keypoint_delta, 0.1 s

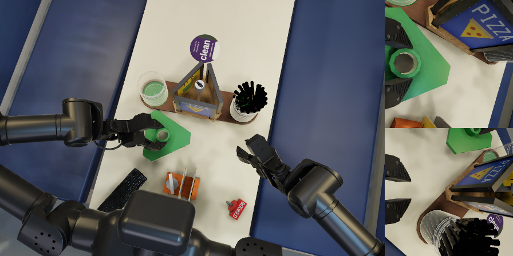R 171 1113 130, -32 85 42, 80 0 61, 29. L -118 1170 179, 56 82 9, 18 -2 -98, 52. Camera 1259, -1 98 17, 100 1 0

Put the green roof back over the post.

R500500500496500497503500503 L504441504496500518508497477
